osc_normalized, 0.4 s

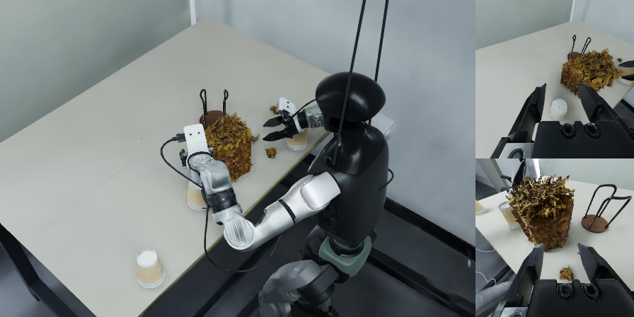R 299 -84 113, 71 55 -44, 60 -80 -2, 51. L 345 171 210, 71 -50 -49, -57 -82 1, 49. Camera -321 786 1145, 44 -52 -73, -76 -65 0

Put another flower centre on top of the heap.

[-0.054, -0.039, -0.205, -0.045, 0.096, -0.424, -0.24, 0.000, 0.000, 0.000, 0.000, 0.000, 0.000, -0.21]
